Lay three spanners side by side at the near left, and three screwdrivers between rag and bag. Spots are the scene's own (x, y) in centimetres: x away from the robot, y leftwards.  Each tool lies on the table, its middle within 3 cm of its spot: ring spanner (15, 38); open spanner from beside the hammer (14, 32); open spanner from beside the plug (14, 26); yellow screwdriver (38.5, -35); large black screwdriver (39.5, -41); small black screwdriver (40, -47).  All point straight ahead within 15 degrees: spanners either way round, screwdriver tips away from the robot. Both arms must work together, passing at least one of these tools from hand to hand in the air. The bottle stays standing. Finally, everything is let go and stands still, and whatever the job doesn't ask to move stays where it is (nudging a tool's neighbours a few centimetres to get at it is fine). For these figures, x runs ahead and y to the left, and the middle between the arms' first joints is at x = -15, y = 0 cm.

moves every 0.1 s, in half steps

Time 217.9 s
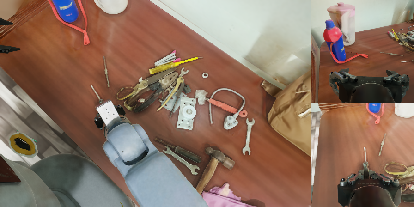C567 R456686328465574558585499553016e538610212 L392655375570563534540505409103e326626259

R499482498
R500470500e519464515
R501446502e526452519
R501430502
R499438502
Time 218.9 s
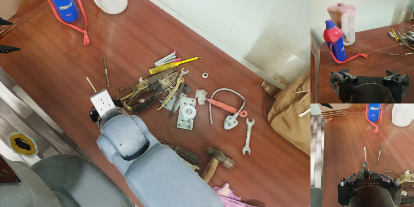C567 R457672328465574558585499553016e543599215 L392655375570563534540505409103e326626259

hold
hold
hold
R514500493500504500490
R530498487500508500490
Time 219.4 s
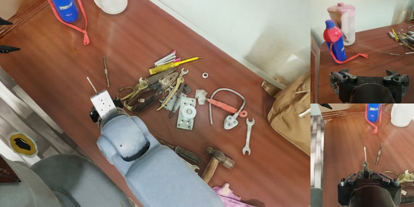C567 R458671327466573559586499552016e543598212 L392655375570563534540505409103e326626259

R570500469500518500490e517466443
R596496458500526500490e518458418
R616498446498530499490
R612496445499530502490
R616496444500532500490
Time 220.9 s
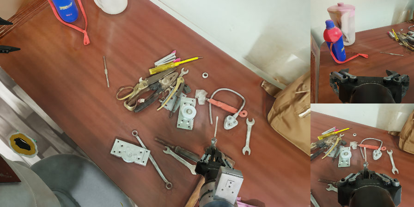C567 R546669287519574565596500472016e534572156 L392655375570563534540505409103e326626259

R627502443498532499490
R629506444501530498490
R627510445501528498490
R626514441499528498490
R626512441499526498490
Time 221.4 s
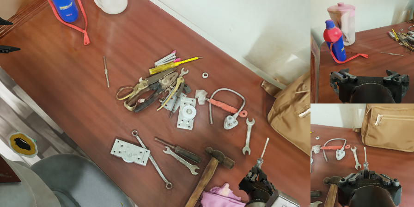C567 R574671274534574559587499450016e532569152 L392655375570563534540505409103e326626259

R623516442498526499490
R623516444501526498490
R596526458501520498490
R571540465498514499490e506530510
R539554479500508500490e505538512
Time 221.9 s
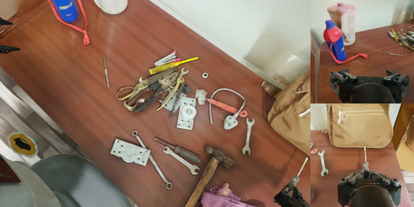C567 R600678262545573551576499435016e533572154 L392655375570563534540505409103e326626259

R521560485
R506548491
R505526495
R503512495498500499515
R501506496498500499515
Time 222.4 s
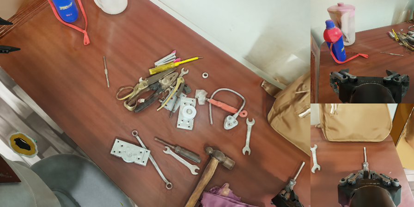C567 R602686261546573550575499434021e534577156 L392655375570563534540505409103e326626259

R501502496500500500513
hold
R501502496
R501502496
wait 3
R499486496
R496472493
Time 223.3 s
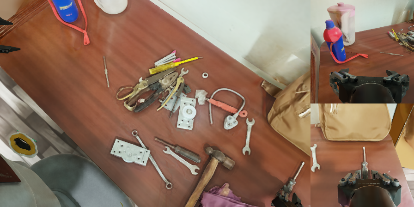C567 R601685260545574550575499434029e533575155 L392655375570563534540505409103e326626259

R489440495
R483416495500496500500
R467422506502480499500
R452440516502468499500
R432474523500452500506
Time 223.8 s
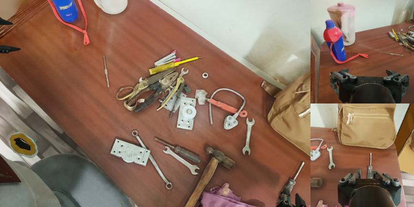C567 R595671259538574555583498444029e529565149 L392655375570563534540505409103e326626259

R425488534502440501506
R425502532502436501505
R428504528500436500500
R427506534500436500500
R428502539502436499500
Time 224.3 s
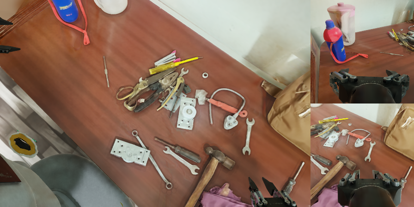C567 R569672269495574567600500509036e531569151 L392655375570563534540505409103e326626259

R428502537502436499500
R430500537502436501500
R429500539502436501500e525568552
R429500539502434499500e525574561
R428504539504436501500
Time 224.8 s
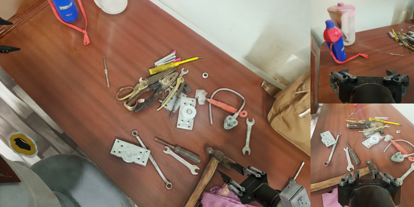C567 R548673276459574553579500561036e537582162 L392655375570563534540505409103e326626259

R432502538504440501500
R448500534502450499500
R455502527501460498500
R470500519502474501500
R482498514502484501500
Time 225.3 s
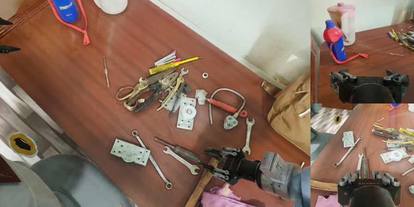C567 R532674283440573532546499589036e542592180 L392655375570563534540505409103e326626259

R495500505500492500500
R497498505
hold
hold
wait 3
R497502503
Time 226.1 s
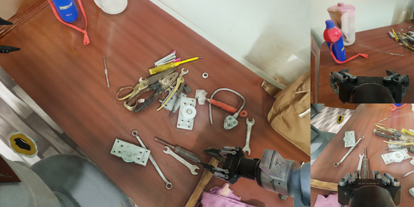C567 R532674283439573530544499590036e542593181 L392655375570563534540505409103e326626259

R495508505
R490520508
R484530506
R482536506
R484538506e503502511
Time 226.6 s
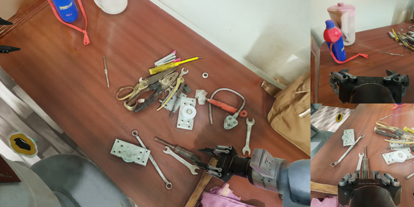C567 R529680285439573530544499590036e542595183 L392655375570563534540505409103e326626259

R488536505e503500513
R493530502
R497520503
R498516501
R500508500501500498464
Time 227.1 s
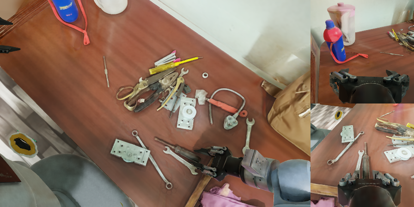C567 R527686286439573530543499590030e542596185 L392655375570563534540505409103e326626259

R500504500501500498464
R500502500500500500476
R501502498500500500481
R501498498500500500481
R501494498500500500481
R501482498
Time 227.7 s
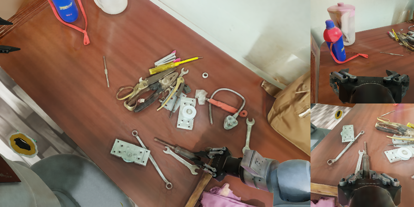C567 R527685285439573530543499590020e542595185 L392655375570563534540505409103e326626259

R500472500e508478494
R501446504e509468490
R501430502
R501438502
R501456504
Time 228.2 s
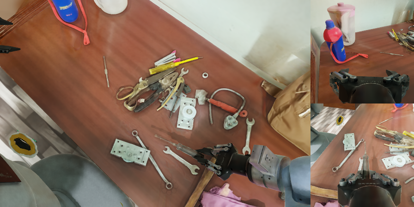C567 R527673285439573530543499590020e543589182 L392655375570563534540505409103e326626259

R499478502
R501490502
R499496502
R499496502
R499496502
R502496501
R502496501
hold
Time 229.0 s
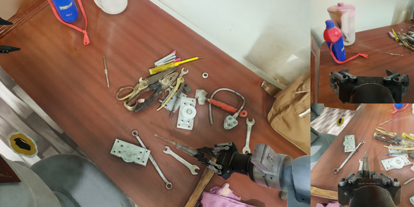C567 R527671286439573530543499590020e543588180 L392655375570563534540505409103e325626259

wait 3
R509500498500508500490 L514502487499506502500
R518500494500518500490 L528506474501510502500
R537500487498538499490 L562512446501524504500
R548498482500552500490 L586518426500532508500e469468508
R557498474500558500490 L600518413502538509460e462464519
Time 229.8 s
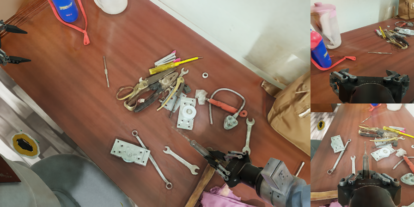C567 R538670284452573548570498571020e540583169 L406657365572566522524507403098e322623261

R555498473498562499490 L603520403502540509460
R554498475500564500490 L605520404500540508460
R552498475499562502490 L606518406502540509460
R551500472498562501490 L607516409502540509464
R552498475500562500490 L608516407500540508477
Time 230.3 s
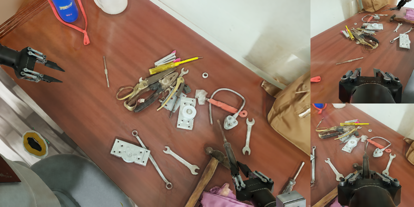C567 R555669279485573566597498524020e532571153 L430663343570572500492508401036e318620271

R551502472500560500490 L607516409502540509491
R551506470498560501490 L606514406502540507500
R555512471498562501490 L606514406502540507500
R559516472499562502490 L605514408502540507500
R557524472499560502490 L607514411502540507500
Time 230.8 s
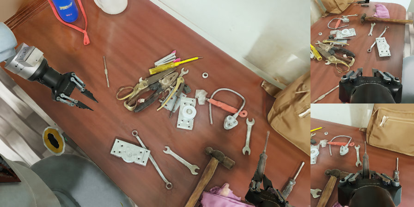C567 R574669271525573563593499464020e529565149 L457668320560577478458507410027e326625299

R559528474500558500490 L605518410502540509500
R542542482500542500490 L607516411502540509500
R531552485499528502490 L607516411500540508500
R522560487498514501490 L603516416500540506500
R512560493e501546511 L600518419502538507500
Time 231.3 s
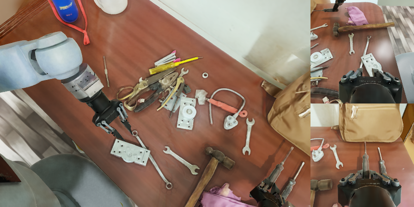C567 R586680266545573551576499435020e532574153 L485673294541582459426503433027e363636321

R506546493e497538503 L584516434502530507500
R502532492 L568512446502526507500
R503514497500502500516 L544510466503518505500e576482535
R500506500500502500516 L529506479501510502500e545478535
R500504500500500500514 L511508497
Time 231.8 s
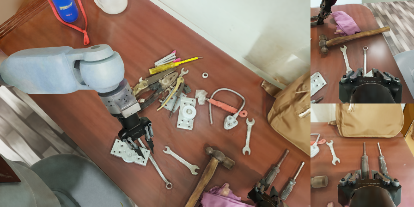C567 R586685265545573550575499434032e532578154 L498675282530583454416501446027e385635328

R498504499 L504504501
hold
hold
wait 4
R499488498 L505504495
R495474495 L509508490
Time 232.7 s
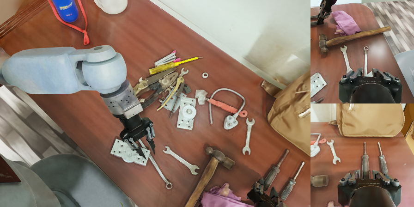C567 R586685264545574550575499434035e532577153 L499676282530584454416501446027e386635328

R490444491 L516520477
R487420494 L525532469e522502496
R480430520498486501491 L521540468e520504495
R472452542495472503491 L516542479
R473482569493462504494 L510536486
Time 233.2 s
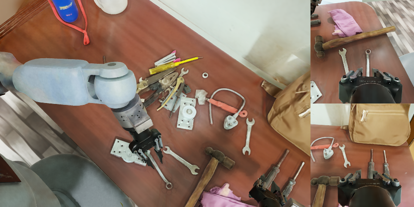C567 R581672267538576553582499442028e530570150 L505683276530584454416501446027e391636326

R477506587488454505500 L501534490
R484512583490460506500 L499524496
R495508565493470504500 L499516496
R499506543495480503500 L499508496500500500472
R500504529498488501500 L497506497500500500472
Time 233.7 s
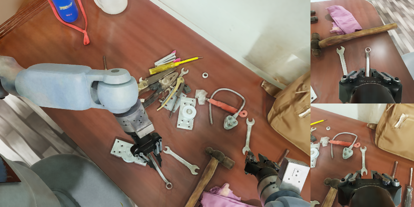C567 R575675286516582555596499474027e535582160 L505688275530584454416501446012e391638324

R504502509 L499504498500500500484
L498504499499500502491
L502502501499500502491
L503502505500500500491
L513500512
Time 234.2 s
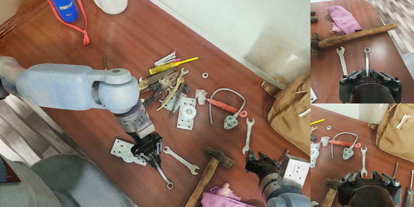C567 R575676287515582555597499475027e536583162 L506688275530583454416501446009e392637325

L522500518
L525488521
L522476518e527480524
L518444511e525472531
Re505484503 L510426511
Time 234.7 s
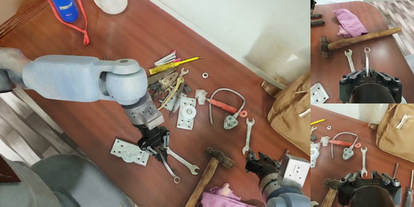C567 R575676287515582555597499475027e536583162 L510681279529584454416500446009e397635328

Re507482504 L507434504
R504498499 L509452496
L501478496
L501490496
hold
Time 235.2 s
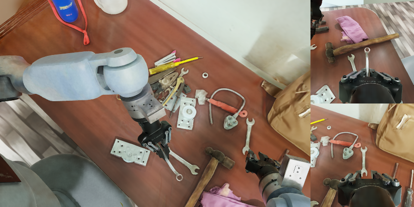C567 R575676287515582555597499475027e537581162 L511674279530584454416501446009e399637323

hold
L501496498
L501496498
hold
hold
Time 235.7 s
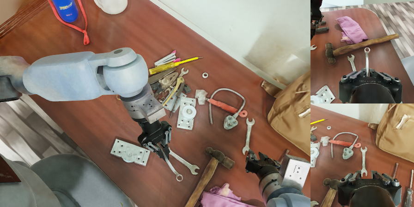C567 R575675287515582555597499475027e537581162 L511673279530584454416501446009e399638323

hold
R500506508 L488500513
R502510517 L476500527
R500522537 L448502561e441474548
R505530551 L428500584e417462561
R504538549 L419502609
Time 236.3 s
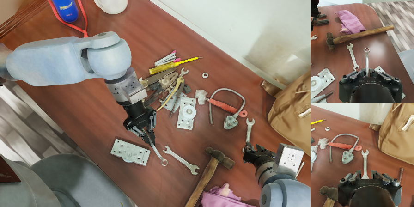C567 R576680295515582555597499475027e539586169 L499674292530583453416500446009e386632331

R508538539 L418498604
R506538522e512512532 L412500603
R503534513e510502523 L412502603e406440543
R503524503 L412502603e408430544
R499514504 L411504609
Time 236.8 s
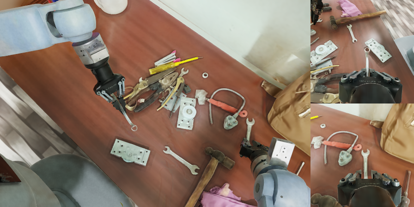C567 R577688299515582555597499475027e541590175 L477673317530583453415501447009e362620339

R499506504500500500473 L416502604501492502491
R497506503500500500473 L416504598499488502491
R496504501500500500484 L419506586500476500491e408430502
R496504501500498500491e507488506 L423508579501466502491e400420494
R496500501499498502491e509484506 L419510563501456504491
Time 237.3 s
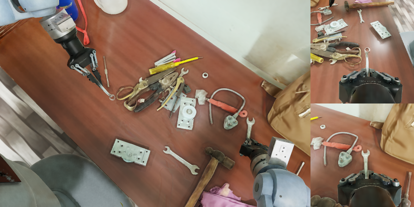C567 R577688300515582555597499475010e541589176 L457674340539583461428501430009e340603339

R497498497498500501491 L429508549500446500491
R499486498 L427510540501438502491
R498474501 L429510533499434504491
R499446504 L426512528499436504491
R498426506 L432514521499444504491
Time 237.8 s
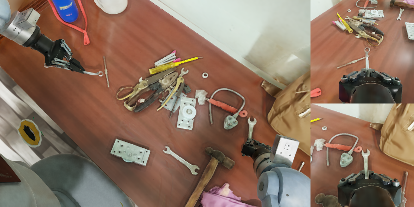C567 R577684298515583554597499474010e542586175 L442674353555582487476501403009e319576333

R502446509 L450516507498466506491e540332544
R497466510 L444520510498460508491
R495472503e505474497 L437512527499440502491
R501476504e506472500 L426510530501434504491
R501488504 L430508529499434502491
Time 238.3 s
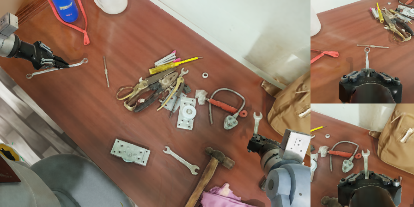C567 R577674299515582554597499474010e542581173 L424677362552584518532501405009e328544339

L436506530500436500491
L437508533500434500491
L452516526500448500491
Re505482503 L462524519498462499491
Re505480503 L474536520500478500491
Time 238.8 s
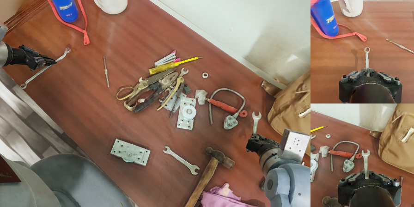C567 R577674300515582555597499475010e543580174 L411681368538584539571500430009e326547338

L483544518502492501491
L487536511
L491524510
L496512507500498500514
L496506507500498500514
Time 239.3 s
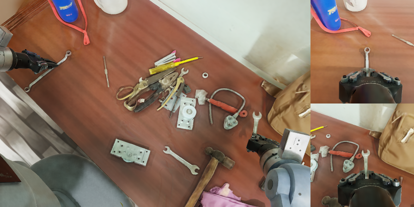C567 R577674300515582555597499475010e543579174 L409688369537584540573500432014e323556337

Re503484503 L497502505502498501512
Re503486503 L497500505
L497500503
hold
hold
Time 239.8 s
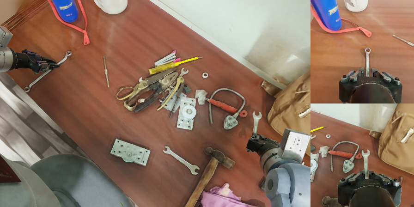C567 R577674300515582555597499475010e544577174 L409688370537584541573500432022e323556337

hold
hold
hold
hold
hold
R482500504500494500491 L501492502
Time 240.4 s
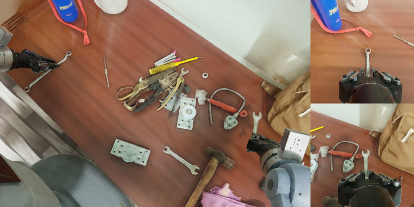C567 R576674300515582555597499475010e544577175 L409688370537584541574501432022e323555337

R465498507500488500491 L503482505
R424492519500476500491 L513460506499504498500
R394488525500468500491 L523444506499508498500
R371488532501462502491 L542444491501526496500
R365488532501460502491 L562450469502544492500
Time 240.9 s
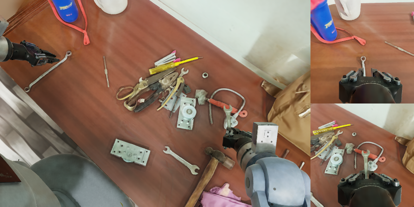C567 R554671305501582557600499500010e544576176 L415678369543583535564499423022e327544338

R363488534500460500491 L571458453502558492509
R363486534500460500491 L577462444500566492509
R363486534499460502491 L577466446500568492507
R368486531500460500491 L576468450503568490500
R368486531500460500491 L578466450501568490500
